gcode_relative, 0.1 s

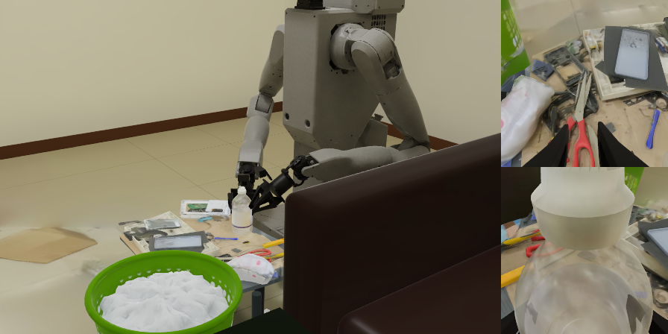R 356 -33 86, 60 74 -31, 78 -63 0, 72. L 419 132 179, 81 -18 -56, -22 -98 -1, 24. Camera 1364 1494 927, -53 -78 -34, -83 56 0

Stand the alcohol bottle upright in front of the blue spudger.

T1 G91 G1 X0.1 Y0.5 Z0.6 A0.0 B0.0 C0.0 S65.9
T2 G91 G1 X0.0 Y0.0 Z0.0 A0.0 B0.0 C0.0 S26.4
